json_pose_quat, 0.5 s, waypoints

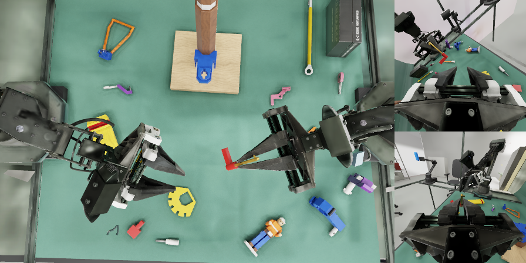R -111 -60 226, -32 95 -2, 95 32 6, 5. L -144 69 208, -28 -85 -44, -77 47 -43, 30. Camera -154 8 795, 17 3 -98, 1 -100 -3
{"right": {"position": [-0.111, -0.060, 0.226], "rotation": [0.554, -0.399, -0.592, -0.428], "gripper": 0.005}, "left": {"position": [-0.144, 0.069, 0.208], "rotation": [0.342, 0.312, -0.787, 0.407], "gripper": 0.030}}

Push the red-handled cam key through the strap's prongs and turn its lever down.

{"right": {"position": [-0.067, -0.076, 0.282], "rotation": [0.600, -0.366, -0.504, -0.502], "gripper": 0.003}, "left": {"position": [-0.133, 0.031, 0.224], "rotation": [0.329, 0.249, -0.749, 0.519], "gripper": 0.029}}
